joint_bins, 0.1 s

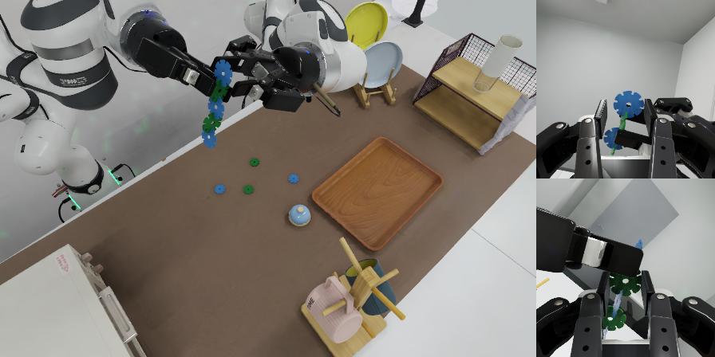R joints 48 -28 -18 -116 -106 149 50, 562 -199 639, 100 6 6, 0 -70 71, 32. L joints -41 23 -3 -68 -124 126 99, 569 -180 654, 6 -89 45, -98 4 21, 43. Camera 877 -376 957, -42 36 -83, 65 76 -1

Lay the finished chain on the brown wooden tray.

128 128 128 128 128 128 128 0 128 129 128 129 128 129 128 122
